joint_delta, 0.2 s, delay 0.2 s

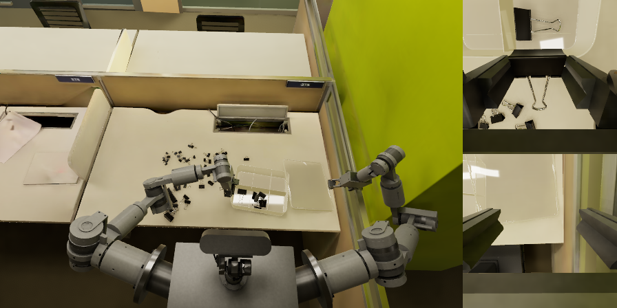R joints 128 -43 -79 -114 65 134 43, 402 -478 272, 24 3 -97, -4 -100 -4, 74. L joints 27 98 -32 -66 -48 90 21, 454 22 110, 9 -13 -99, -98 15 -11, 49. Camera -178 8 1437, 54 1 -84, 4 -100 1

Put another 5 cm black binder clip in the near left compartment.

L491528506531502491495496
